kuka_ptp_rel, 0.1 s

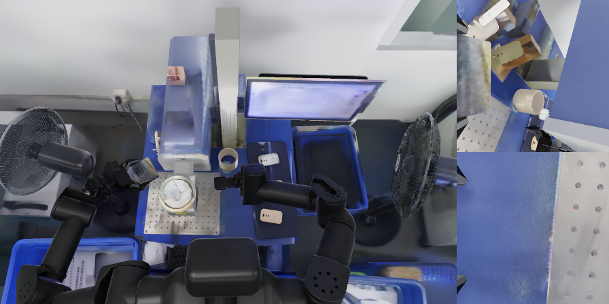R joints -61 -26 95 -96 -11 64 44, 385 -70 10, -1 5 -100, 100 9 0, 91. L joints 16 61 2 -102 36 8 -46, 419 316 173, 48 -72 -50, -83 -56 -1, 86. Camera 61 -22 1340, 35 1 -94, 1 -100 -1

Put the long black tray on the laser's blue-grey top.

R: GRIP(90.5)
L: PTP_REL {A1 -0.83, A2 -2.73, A3 -3.15, A4 1.55, A5 -2.92, A6 -1.63, A7 1.42}
L: GRIP(45.9)
